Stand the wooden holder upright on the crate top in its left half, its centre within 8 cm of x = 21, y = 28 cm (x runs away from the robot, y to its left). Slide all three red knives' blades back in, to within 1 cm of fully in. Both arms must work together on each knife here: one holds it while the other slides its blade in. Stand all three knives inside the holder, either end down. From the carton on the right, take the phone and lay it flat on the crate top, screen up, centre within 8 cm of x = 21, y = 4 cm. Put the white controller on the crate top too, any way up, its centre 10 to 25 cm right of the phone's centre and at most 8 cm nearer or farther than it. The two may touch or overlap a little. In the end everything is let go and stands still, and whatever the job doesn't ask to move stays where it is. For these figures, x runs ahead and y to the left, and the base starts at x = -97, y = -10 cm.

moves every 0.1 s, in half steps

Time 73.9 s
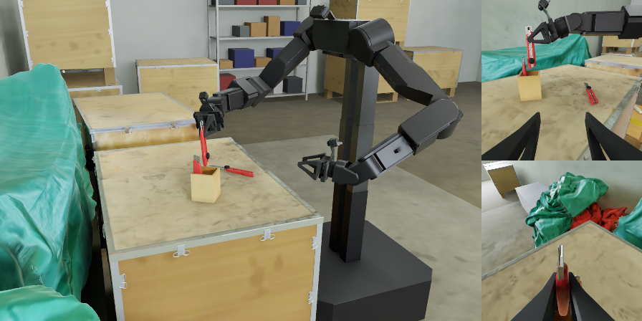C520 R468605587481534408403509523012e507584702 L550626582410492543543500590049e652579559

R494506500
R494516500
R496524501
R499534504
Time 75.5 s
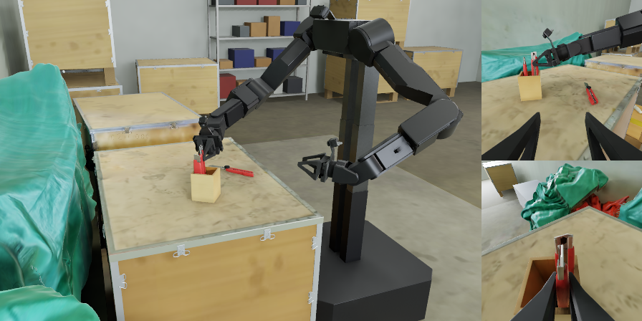C520 R466628589480533408403509524012e510585697 L550626582410492543543500590049e652579559

R495518502
R491514501e492484487
R489518500
R481506500
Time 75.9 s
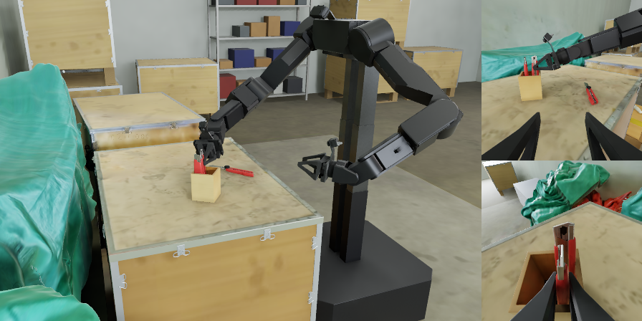C520 R466632589481534408403510523012e509583695 L550626582410492543543500590049e652579559

R477498498
R484498498
R490498499
R494498500
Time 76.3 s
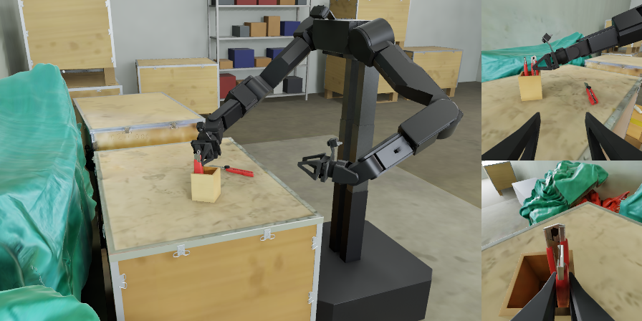C520 R464632589480534408403510524012e509581693 L550626582410492543543500590049e652579559

R494496498
R494494498
R494494498
R496494499
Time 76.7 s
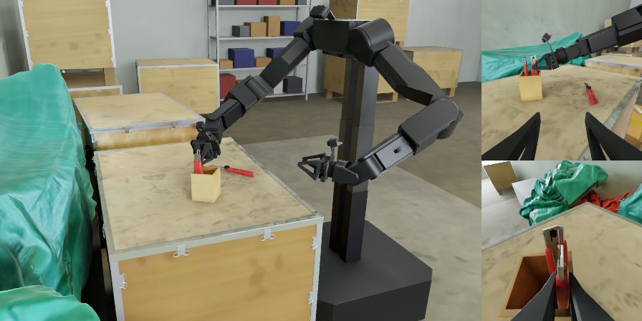C520 R464632589480534408403509524012e508581693 L550626582410492543543500590049e652579559

hold
hold
R498498499500500500515
R498496499500500500515
R498498499500500500513
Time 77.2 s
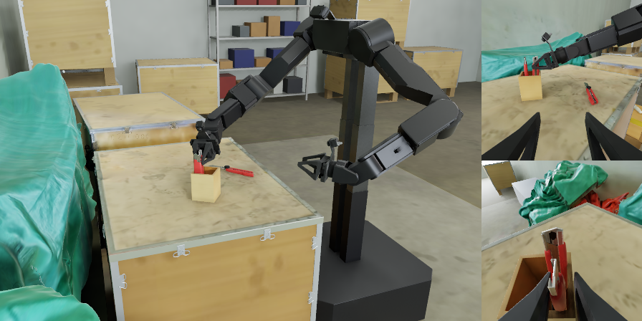C520 R463631589480534408403509524025e508581693 L550626582410492543543500590049e652579559

hold
R503502510
R504498514
R509488529
